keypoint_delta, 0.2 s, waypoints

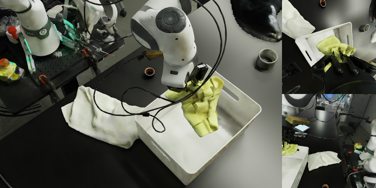R 160 803 548, 27 96 11, 88 -29 39, 25. Camera 1101, 0 84 55, 100 0 0

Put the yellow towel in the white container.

R511517469512494508470509491
